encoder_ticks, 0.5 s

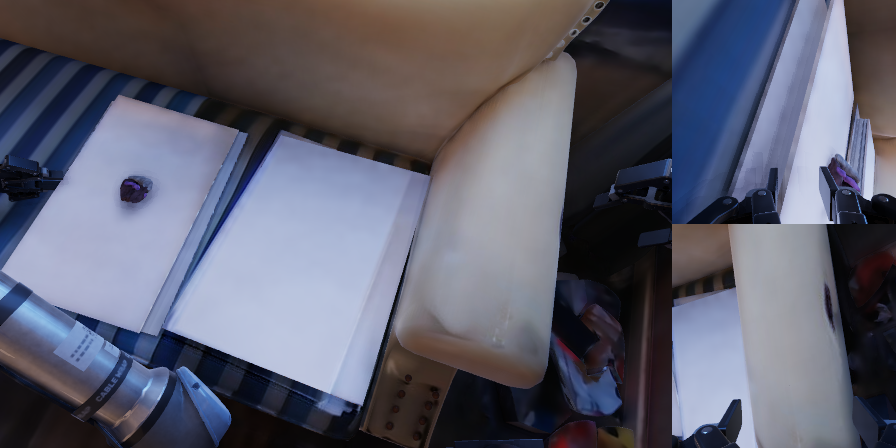R joints -99 -67 -109 -85 113 22, 354 -387 364, 21 37 -91, -44 -79 -42, 87. L joints -37 -141 -67 -107 46 56, 618 606 46, 25 -83 -50, 15 -48 86, 37. Camera 122 -2 875, 42 -2 -91, -2 -100 1
923,1286,807,1083,3338,2299,87,1632,440,1284,827,2576,2681,37

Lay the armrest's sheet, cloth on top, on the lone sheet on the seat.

923,1286,807,1083,3338,2299,88,1644,443,1320,777,2582,2695,88
